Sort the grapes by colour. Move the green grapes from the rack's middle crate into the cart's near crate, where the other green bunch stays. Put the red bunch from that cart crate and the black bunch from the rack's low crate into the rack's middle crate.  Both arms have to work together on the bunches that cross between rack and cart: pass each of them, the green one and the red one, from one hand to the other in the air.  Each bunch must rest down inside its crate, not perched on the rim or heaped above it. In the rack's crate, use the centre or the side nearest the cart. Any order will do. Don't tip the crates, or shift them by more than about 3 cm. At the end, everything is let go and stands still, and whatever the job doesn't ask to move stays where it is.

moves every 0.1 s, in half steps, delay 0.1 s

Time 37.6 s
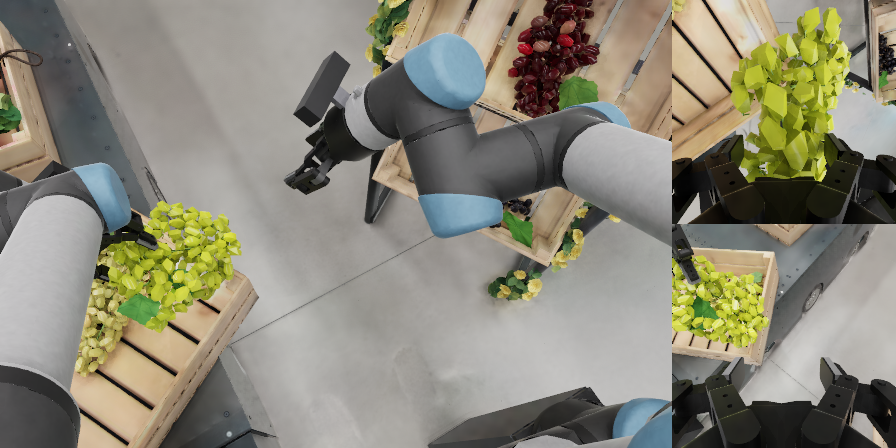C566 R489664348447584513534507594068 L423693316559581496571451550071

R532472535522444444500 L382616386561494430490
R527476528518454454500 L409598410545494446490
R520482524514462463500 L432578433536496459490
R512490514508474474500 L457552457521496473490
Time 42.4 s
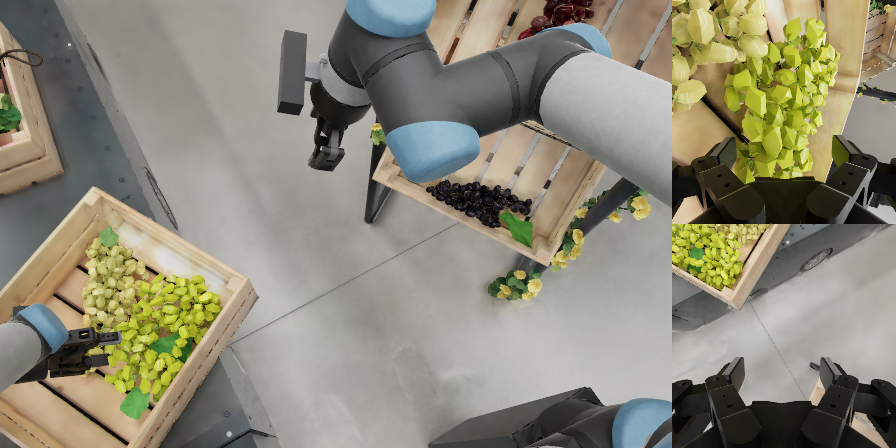C566 R494660353473596511502489599068 L401743296583550523544415527085

L471346492489476512500
L521356490485470514485
L563372490483464517485
L620408486480460518485
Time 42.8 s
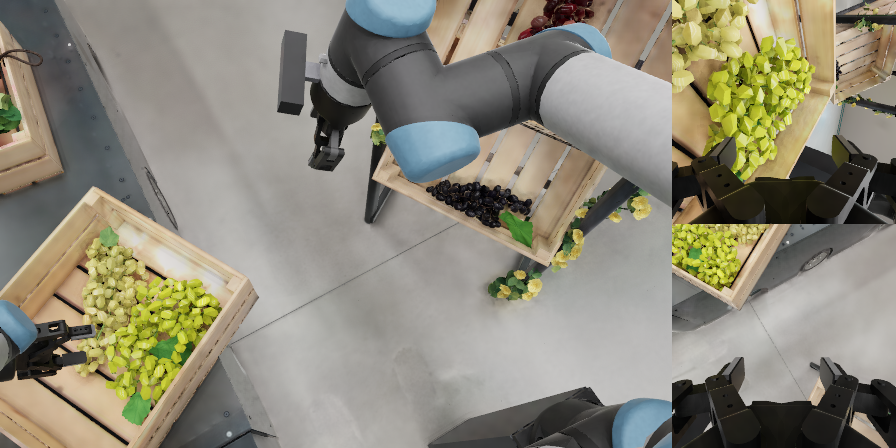C566 R494660353473596511502489599068 L398726295579555528545418534085

L664438483477458518490
L693468482477458518492
L712486480476458517500
L721500488479460517500
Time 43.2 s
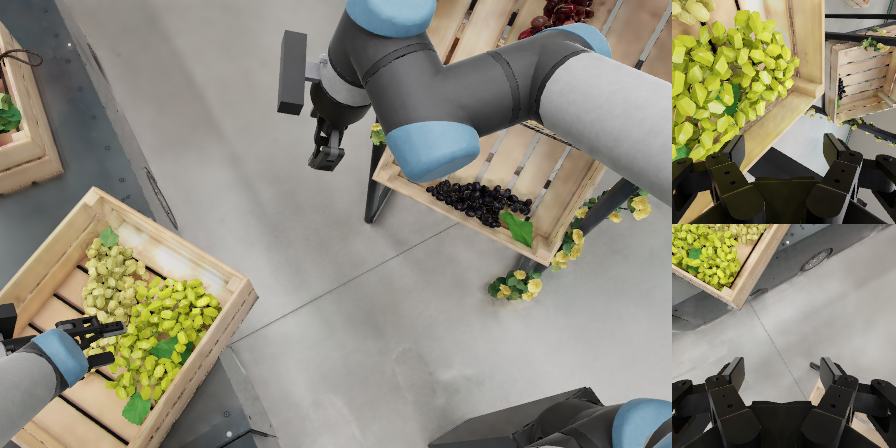C566 R494660353473596511502489599068 L415718293569564535544425550070

L724508498481464513500
L725514513482468512500
L723520527486472510500
L719528543487478508500
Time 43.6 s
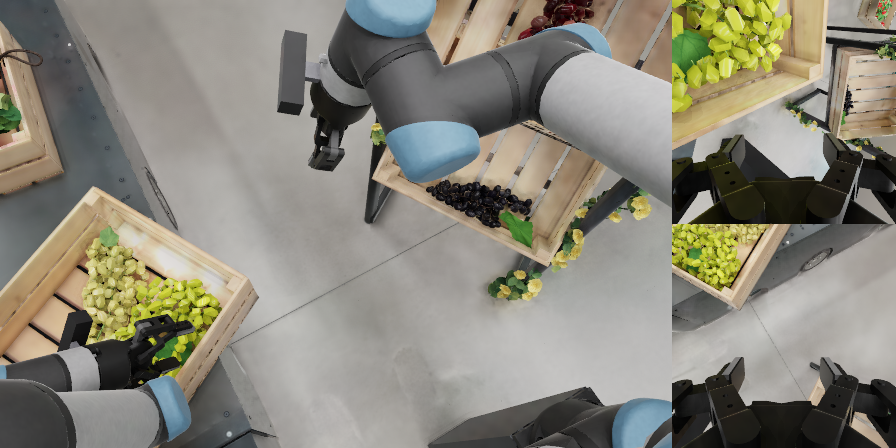C566 R494660353473596511502489599068 L446720294558572538540434564070

L717534556488482506500
L712540570489488505500
L710546581490492503500
L705550590493496503500
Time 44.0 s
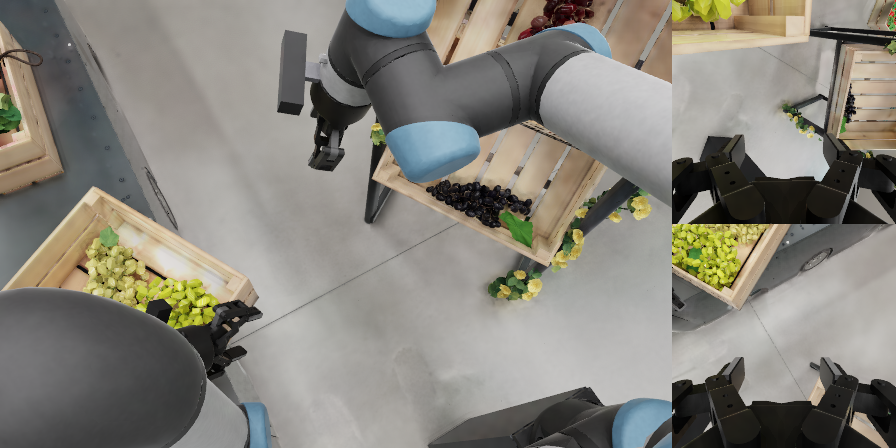C566 R494660353473596511502489599068 L468724300554575539538438569070

L703552598
L701554604496500499500
L700554605
L698554607496502499500
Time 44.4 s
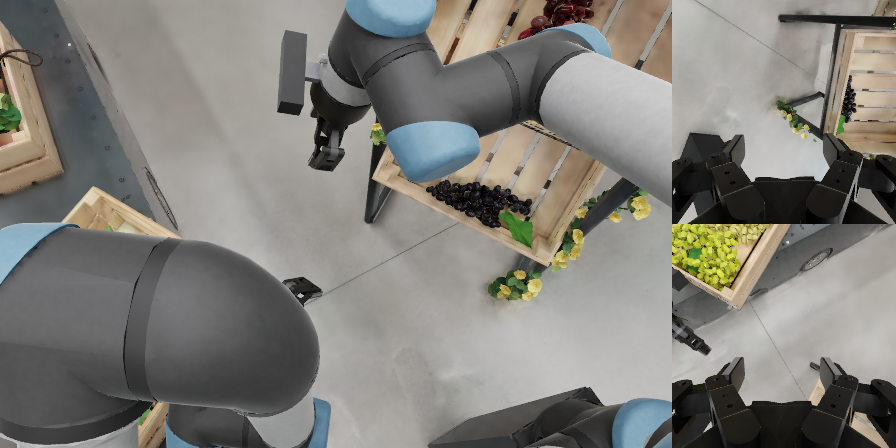C566 R494660353473596511502489599068 L493730312553576537537440571070

L700554608
L699554610
L699556610494502501500
L699556610
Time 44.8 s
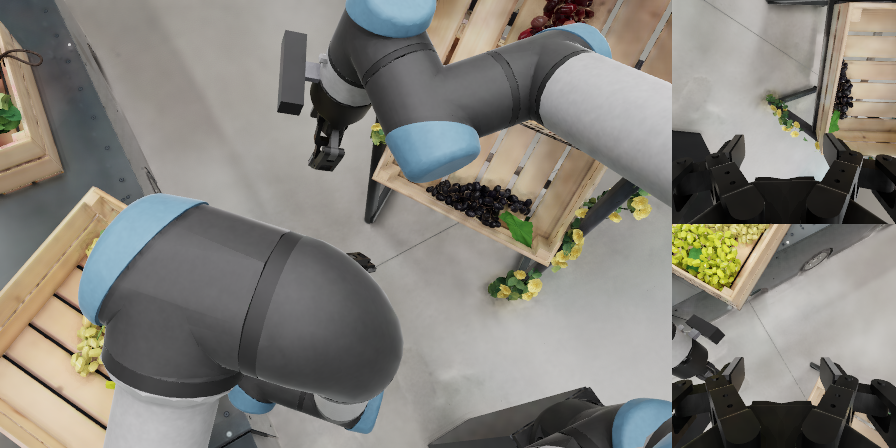C566 R494660353473596511502489599068 L517736325553577536538441571070

L699556610
L699556610494498501500
L696556610493494503500
L694556614490486503500
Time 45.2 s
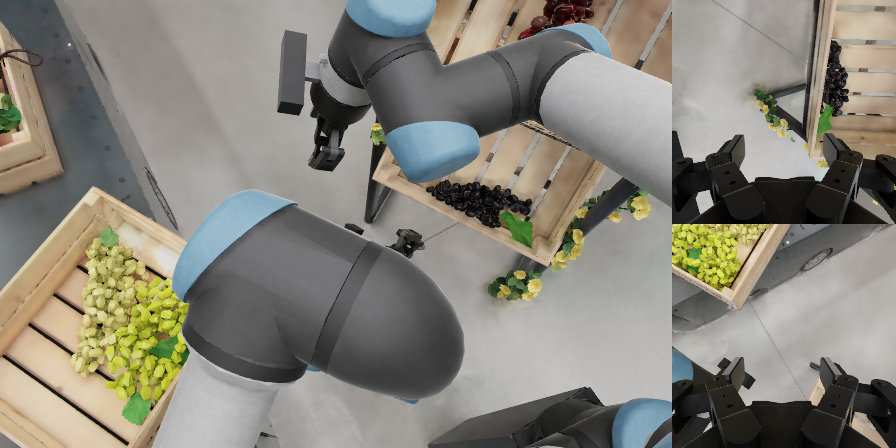C566 R494660353473596511502489599068 L544743340553578534538442572070

L693556615488480504500
L692554620484470506500
L691554621481462506500
L687554623477454508500
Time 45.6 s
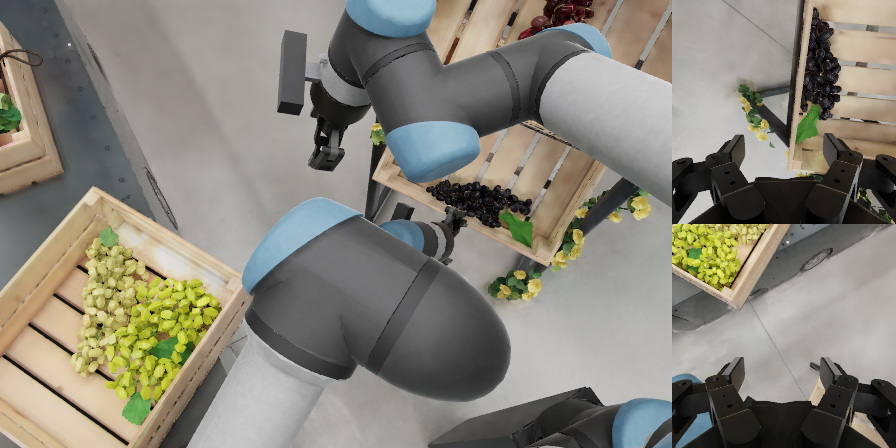C566 R494660353473596511502489599068 L564749353550580534533446578070

L684554624476446510500
L667548614476448510500
L651544605479448510500
L616534581483460507500
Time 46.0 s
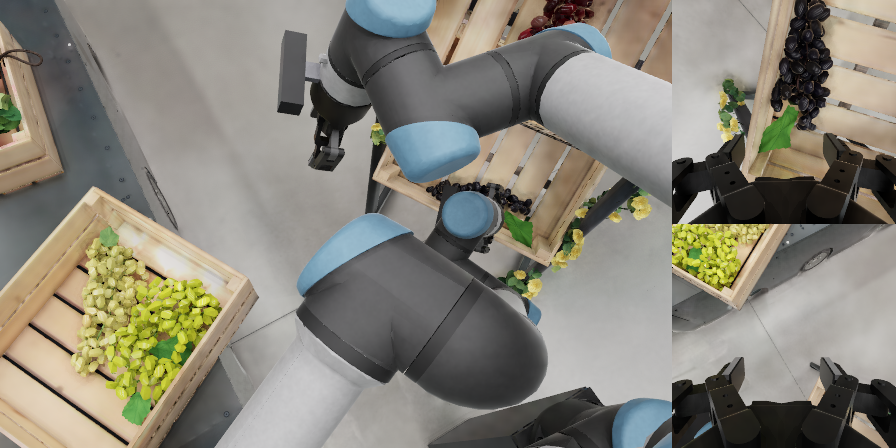C566 R494660353473596511502489599068 L586755367540585535518456588070

L588526562488468506500
L556518539492480504500
L531512522495488504500
L516508511496494502500
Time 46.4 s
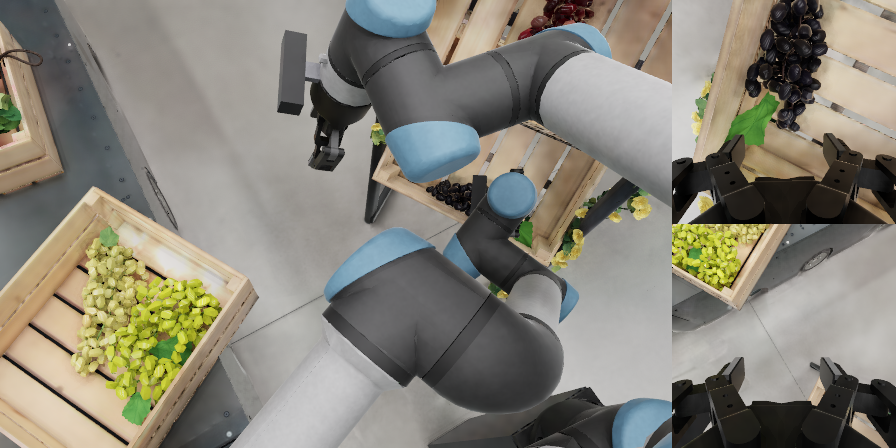C566 R494660353473596511502489599068 L598759376533588535506461592070

L505504506
L502504504
hold
hold
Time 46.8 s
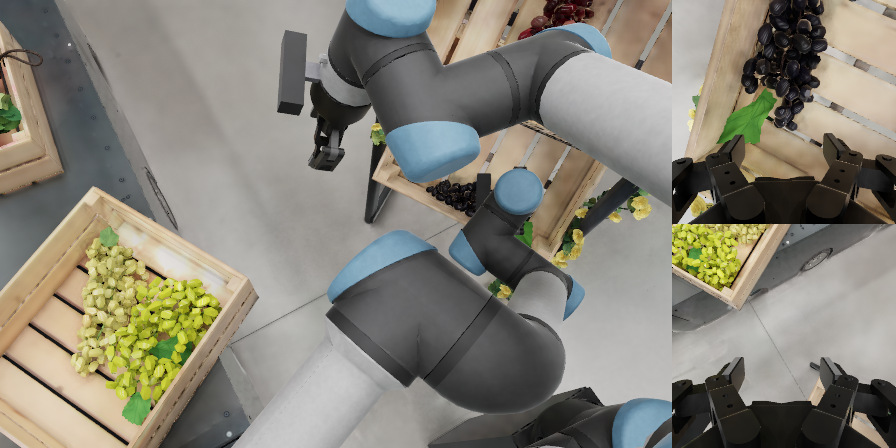C566 R494660353473596511502489599068 L599759377532588534505462593070

hold
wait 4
L502508504
L507518507
L518546520
